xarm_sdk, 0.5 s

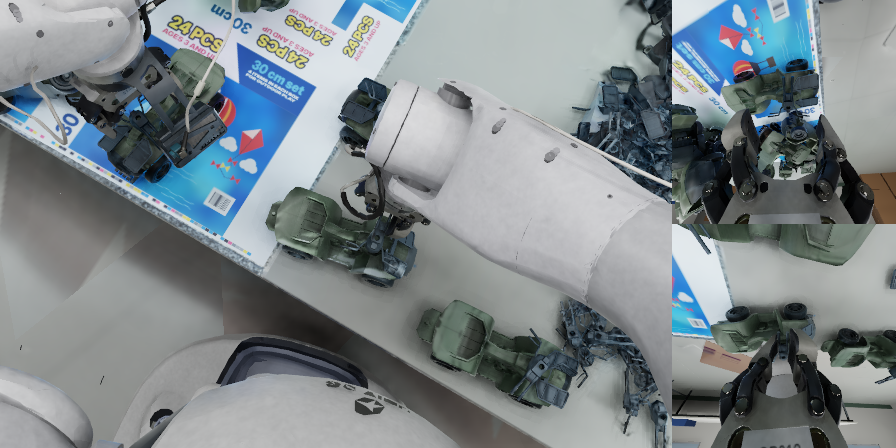R 352 18 104, 0 0 -100, -5 -100 0, 14. L 358 338 139, 0 0 -100, -89 46 0, 80. Camera 136 71 857, 23 0 -97, 33 -94 8
right.set_servo_cartesian([352.2, 18.0, 104.3, -179.9, 0.2, -3.0])
right.set_gripper_position(91)
left.set_servo_cartesian([358.5, 337.5, 139.3, 179.7, 0.2, -117.1])
left.set_gripper_position(537)

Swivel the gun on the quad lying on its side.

right.set_servo_cartesian([350.0, 31.1, 103.2, -179.5, 0.1, 17.7])
right.set_gripper_position(0)
left.set_servo_cartesian([358.2, 337.3, 139.0, 179.7, 0.2, -117.1])
left.set_gripper_position(526)
